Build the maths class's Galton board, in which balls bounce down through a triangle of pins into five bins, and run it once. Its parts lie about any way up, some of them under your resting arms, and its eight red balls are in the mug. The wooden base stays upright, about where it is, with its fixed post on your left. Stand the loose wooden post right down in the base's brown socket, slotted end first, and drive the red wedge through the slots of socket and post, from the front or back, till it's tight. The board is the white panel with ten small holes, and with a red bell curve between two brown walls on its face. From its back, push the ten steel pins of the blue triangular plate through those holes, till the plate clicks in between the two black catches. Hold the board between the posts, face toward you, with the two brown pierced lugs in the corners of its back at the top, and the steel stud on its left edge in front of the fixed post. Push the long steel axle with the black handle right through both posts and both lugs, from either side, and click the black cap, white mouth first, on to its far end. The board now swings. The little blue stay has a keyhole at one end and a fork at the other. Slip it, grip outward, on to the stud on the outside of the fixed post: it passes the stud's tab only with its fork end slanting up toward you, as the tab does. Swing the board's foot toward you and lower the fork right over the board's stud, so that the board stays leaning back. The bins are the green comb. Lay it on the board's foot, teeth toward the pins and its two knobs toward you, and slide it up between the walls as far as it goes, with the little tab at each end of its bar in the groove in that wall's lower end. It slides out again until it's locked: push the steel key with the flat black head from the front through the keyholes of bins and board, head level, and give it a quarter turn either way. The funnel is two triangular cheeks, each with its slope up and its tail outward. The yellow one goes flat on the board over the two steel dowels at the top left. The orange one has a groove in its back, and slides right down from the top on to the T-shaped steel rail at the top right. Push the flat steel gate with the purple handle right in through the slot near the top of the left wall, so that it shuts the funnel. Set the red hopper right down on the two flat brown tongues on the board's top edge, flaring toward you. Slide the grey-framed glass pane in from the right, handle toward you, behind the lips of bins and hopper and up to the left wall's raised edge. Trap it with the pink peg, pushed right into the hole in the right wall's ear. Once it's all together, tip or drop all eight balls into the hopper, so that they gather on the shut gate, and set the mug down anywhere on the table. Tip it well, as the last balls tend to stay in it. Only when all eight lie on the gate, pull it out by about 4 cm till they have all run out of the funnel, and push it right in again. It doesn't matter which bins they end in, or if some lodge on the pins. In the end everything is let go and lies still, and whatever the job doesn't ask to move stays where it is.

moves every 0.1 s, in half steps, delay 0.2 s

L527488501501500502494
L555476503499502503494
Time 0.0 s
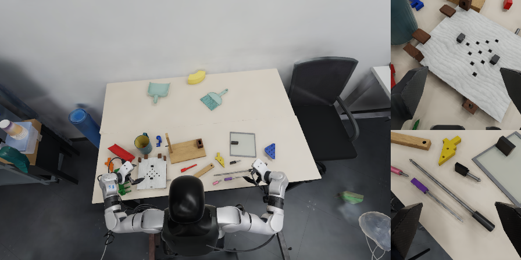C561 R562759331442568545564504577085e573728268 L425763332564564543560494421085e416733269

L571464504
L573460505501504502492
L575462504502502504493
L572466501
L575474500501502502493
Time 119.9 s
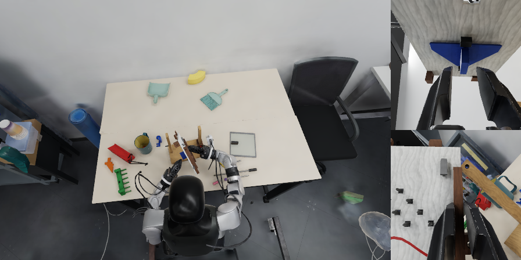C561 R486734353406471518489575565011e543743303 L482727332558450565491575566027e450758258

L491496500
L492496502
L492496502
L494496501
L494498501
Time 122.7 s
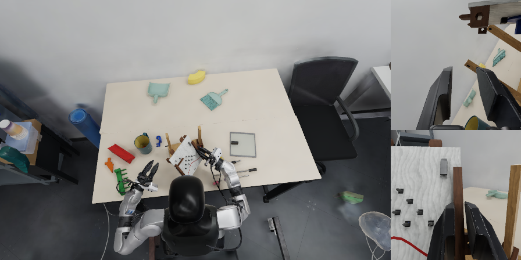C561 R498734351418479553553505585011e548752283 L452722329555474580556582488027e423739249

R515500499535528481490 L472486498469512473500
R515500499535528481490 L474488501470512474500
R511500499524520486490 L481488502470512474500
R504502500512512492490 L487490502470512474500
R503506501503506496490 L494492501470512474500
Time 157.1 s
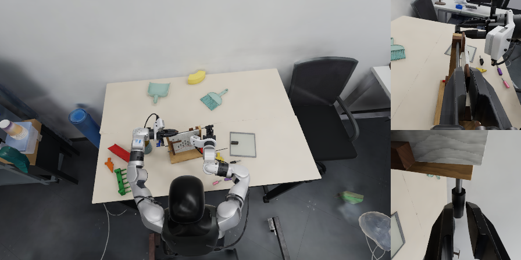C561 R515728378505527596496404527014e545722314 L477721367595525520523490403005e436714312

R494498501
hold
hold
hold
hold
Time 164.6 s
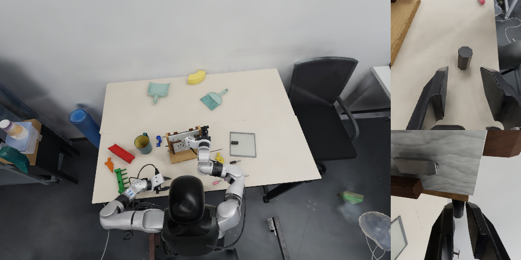C561 R509728377505527596495404527014e540725315 L466769318584550522525501403037e413722273

L512508503
L525514506
L528516507
L526514503498500501495
L521512503498500501495
L521510501
L516506501
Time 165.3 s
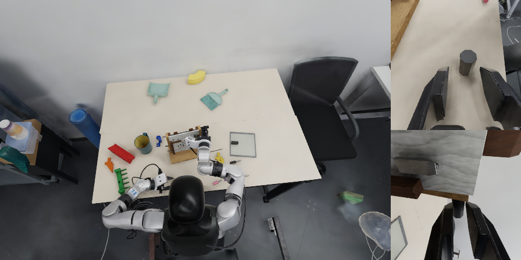C561 R509728377505527596495404527014e540725315 L471772320583551523526501403033e413725274

L516506501
L519506502
L521506501
L516506501
L511502499499502498467
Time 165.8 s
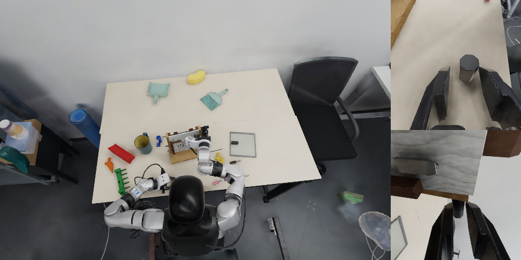C561 R509728377505527596495404527014e540725315 L473774320583551523526501403033e414727275

L509500500501502497467
L506498499502502499482
L504498500500502500483
L504498500500502500483
L504498500500502500483
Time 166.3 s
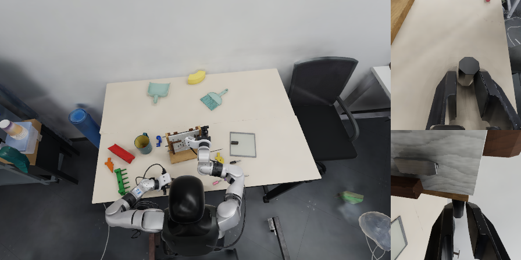C561 R509728377505527596495404527014e540725315 L474774320583551523526501403018e415728275

L504498498
L504498498
hold
hold
hold
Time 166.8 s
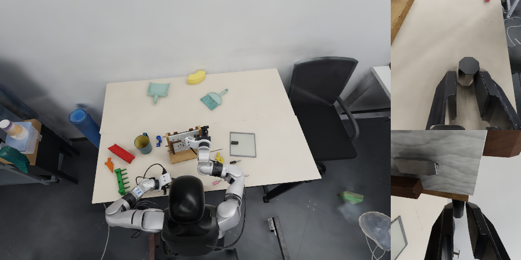C561 R509728377505527596495404527014e540725315 L475774320583551522525501403018e414727275

L500474500
L498448501
L484424512499496485490
L474416524500492471490
L464418535501488460490
L454424542502486457490
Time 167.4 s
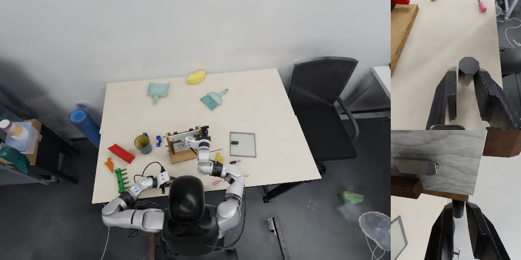C561 R509728377505527596495404527014e540725315 L473764321586546522525499403018e413723275

L449428546503486454490
L448428545502486453490
L446428545500486453490
L444428545501486455490
L446430545501484455490
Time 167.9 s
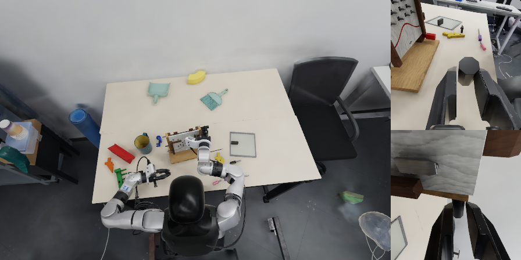C561 R509728377505527596495404527014e540725315 L463749329594516528530488406018e413724274

L448434545501484455490
L455440546499486456490
L458446547499486456490
L464454546499486456490
L469458546499484456490
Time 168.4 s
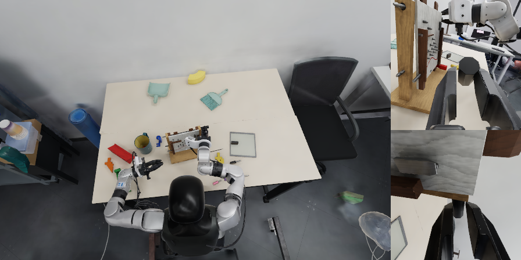C561 R509728377505527596495404527014e540725315 L455736338592485536532477408018e415728277

L476464547499486456490
L478468548499486456490
L484474550499486456490
L486476549500486458490
L488480550500486458490e542542529
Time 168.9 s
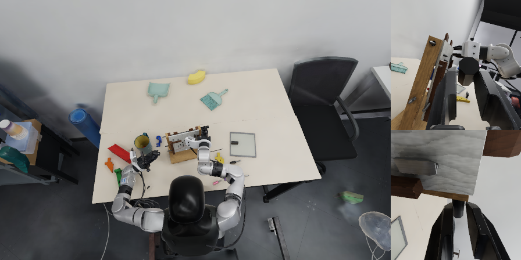C561 R509728377505527596495404528014e540725315 L452729347578456544530466411018e421736283

L488480550498486459490e549542528
L491484546498488463490
L492484539499488470490
L493488532499490474490
L493492519500494482490
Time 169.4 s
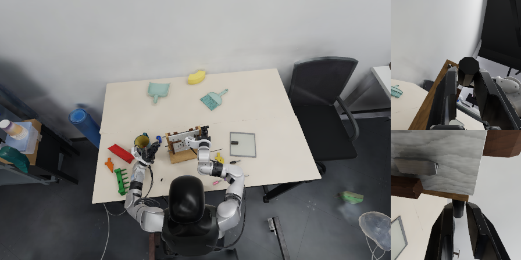C561 R509728377505527596495404528014e540725315 L452726357557435550525456414018e429743289

L493490517502494486490
L496490515502496486490
L498490519501496484490
L497490517501496484490e528510513
L497490517501496484490e530512512
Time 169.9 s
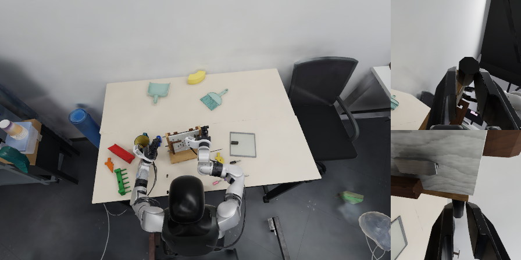C561 R509728377505527596495404528014e540725315 L451725361548429552523453415018e434745292

L501494515500496491490
L501494511
L504496505
L505496502
L507496501
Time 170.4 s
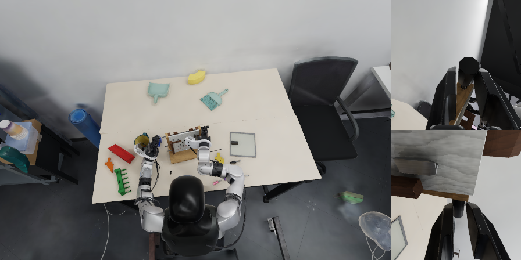C561 R509728377505527596495404528014e540725315 L450724364539425554521451416018e438747294

L507496501
L507496501
L507496501
L504498500
hold
hold
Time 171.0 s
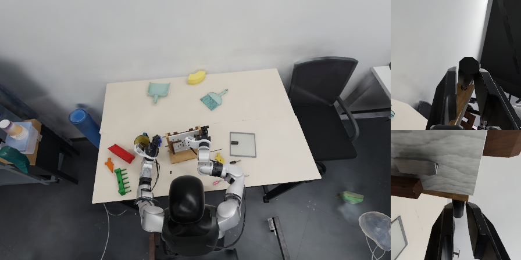C561 R509728377505527596495404528014e540725315 L451724364539425553521451416018e438746294

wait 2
L506500499
L513502498503500501490
L515506499
L511506499
L503506501
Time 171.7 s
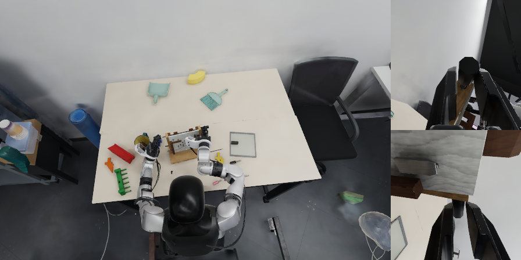C561 R509728377505527596495404528014e540725315 L452724364540425552521452415018e439747295

hold
hold
hold
hold
hold
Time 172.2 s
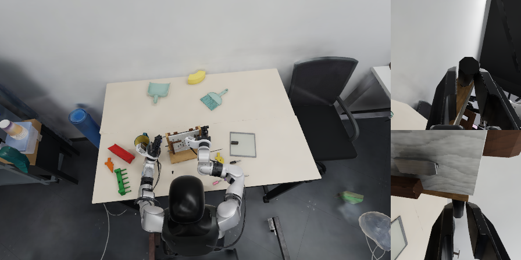C561 R509728377505527596495404528014e540725315 L453724364540425552521452415018e439747295

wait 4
L499500498
hold
hold
L503502501
L507502501
L510502502
L510500502
L510498502
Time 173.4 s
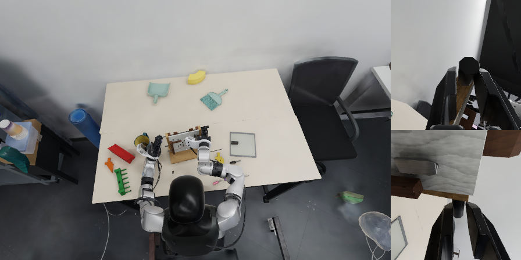C561 R509728377505527596495404528014e540725315 L454725364540425553521452415018e440747295

L512498501
L510500502
L507500501
L504502500
hold
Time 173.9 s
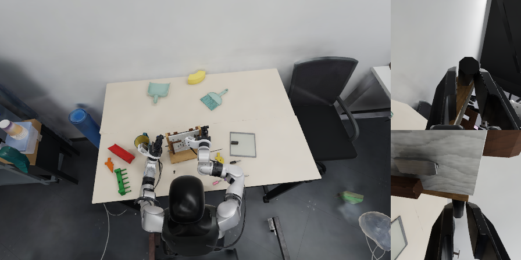C561 R509728377505527596495404528014e540725315 L455725364539425552521452415018e441747295

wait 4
R493500499498498501490 L507500501
R487500500500496500490 L512500501501502502490
R489500501 L513500500
R491500500 L514500502500504500490
R491500500 L516500501
R491500500e496516495 L519500502
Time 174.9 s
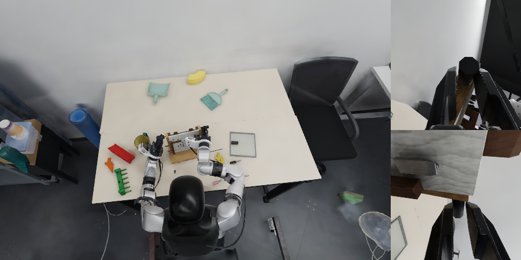C561 R509728377505527596495404527014e540725315 L456725364539424552522453415018e441747295

R491500500e496516495 L516500501
R493498499 L509500500
R492498497 L509500500
R492500497 L509500500
R493500499 L509500500
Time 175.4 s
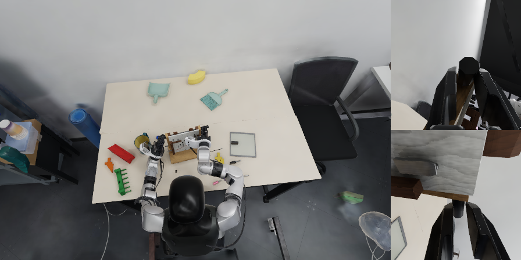C561 R508728377504527596495404528014e539727315 L457725365539424552521453415018e442747296

R493500499 L509500500
R493500499 L506500499
R492500497 L506500499
R492500497 L506498499
R493500499 L506500499
R493500499 L506500499
R490500498 L506500499
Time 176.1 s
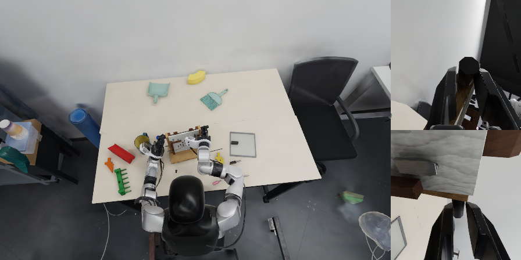C561 R509728377504527596495404527014e539727315 L457725365539424552522453415018e442747296

R492500497 L506500499
R493500499 L506500499
R492500497 L506500499
R492500497 L506500499
R492500497 L506500499
R496500500500498500515 L504500498500502500515
R498500501500500500515 L502500499500502500515
R501500502500500500511 L498498501502500499512
R515506504498506501500 L483494501502494499500
R517500474499506503500 L460508490501494497500
R518494445500506504500 L438520476501494497500
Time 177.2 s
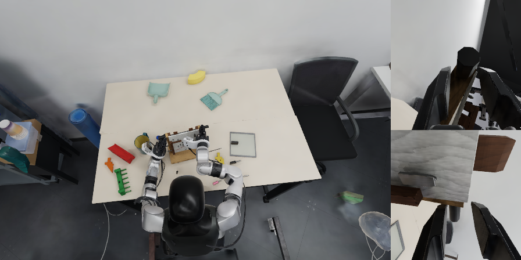C561 R506727377501526597494404526027e539727315 L460725364542425551518452414031e442748295

R515496448500506504500 L438518481501492497500
R534512464508506516500e524540475 L442522472495486504500
R552524473515506526500e535580452 L445526460491480513500
R561516475525506534500 L460520448488474521500
R558500481531504536500 L480506450489472528500
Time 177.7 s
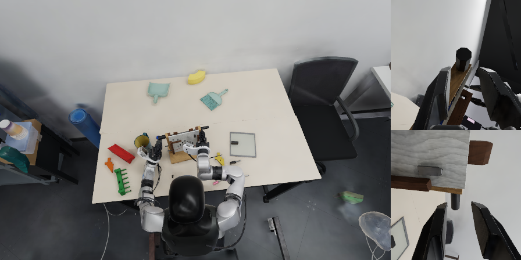C561 R508729367498523597501403523027e542730312 L452732358544429556522449417031e438749288

R554512483525502539500 L494500450488472530500
R550518485521502539500e523570409 L493498452487470533500
R541516487517500541500 L494498454487470533500
R532516489514496540500 L492500455487470533500
R521518492510494540500 L492504460487470533500
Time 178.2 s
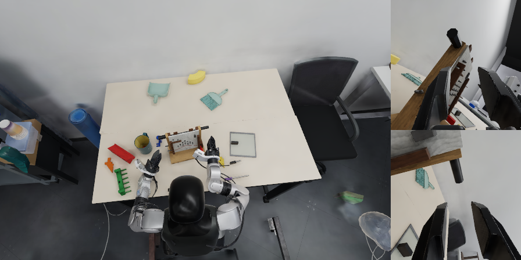C561 R517730363496500600531405501027e547746295 L453738347547450572547445431031e431751269

R512524492505492539500 L490506465487470533500
R502526495502488541500 L488508475487470533500
R497532495497486539500 L485512483485470534500
R494534496493486541500 L482520500483470535500
R491538495490486540500 L482526513483472535500
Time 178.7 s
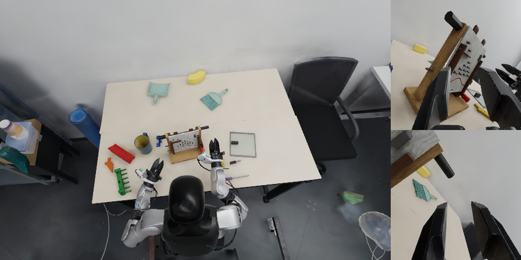C561 R518730362491488599559420496027e545753283 L454742339542472586571451450031e428747256

R488540497490484540500 L480534532481472535500
R487540495490484540500 L479540543479474534500
R482542495488484539500 L474542557479474534500
R480542496485484538500 L470550563478474533500
R483538497486488527500 L471542547483478524500
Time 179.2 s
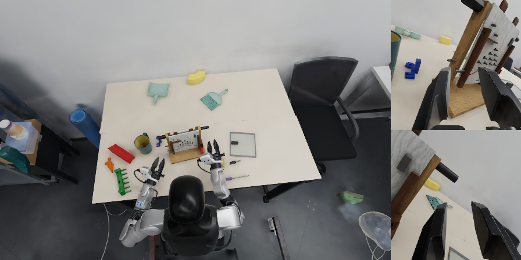C561 R516732361486483598582442502027e541756277 L454748347531493595588465469031e427747259

R480540496482488526500 L469544546483478524500
R475544494478488528500 L468544555481476525500
R478544495478490524500 L469536546485480520500
R471546496475488523500 L469542546483478521500
R467548496472486524500 L467542551483476524500
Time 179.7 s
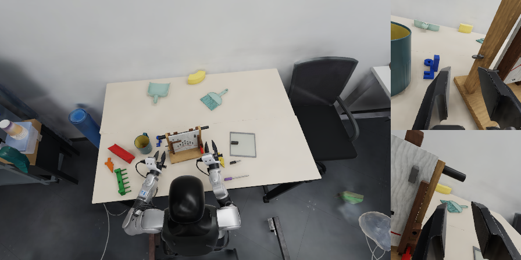C561 R513735361484484597592463509027e537757276 L452756360518510598597479484031e428748270

R469546495473488522500 L469534546485480520500
R471540496475488518500 L466536536486480518500
R471536494478488515500e496500500 L467530533488482517500
R469534495478488515500 L470524534492482515500
R470532492479488512500 L469522528493484512500
